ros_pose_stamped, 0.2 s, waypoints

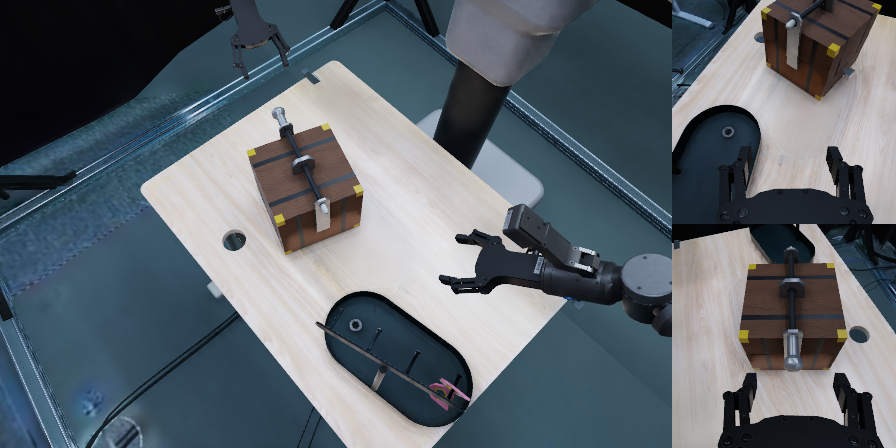R 396 -235 245, 26 77 -58, 95 -32 0, 71. L 406 258 205, 32 -78 -54, -93 -37 -1, 71. Camera 731 332 879, -30 -33 -90, -74 67 0
right_pose: {position: {x: 0.3961, y: -0.2349, z: 0.2451}, orientation: {x: -0.723, y: -0.516, z: -0.373, w: 0.269}}
right_gripper: {position: 0.0711}
left_pose: {position: {x: 0.4060, y: 0.2577, z: 0.2053}, orientation: {x: 0.725, y: -0.493, z: 0.400, w: 0.268}}
left_gripper: {position: 0.0709}

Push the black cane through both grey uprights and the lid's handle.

right_pose: {position: {x: 0.3944, y: -0.2417, z: 0.2490}, orientation: {x: -0.723, y: -0.516, z: -0.373, w: 0.269}}
right_gripper: {position: 0.0722}
left_pose: {position: {x: 0.4060, y: 0.2579, z: 0.2054}, orientation: {x: 0.725, y: -0.493, z: 0.401, w: 0.268}}
left_gripper: {position: 0.0715}
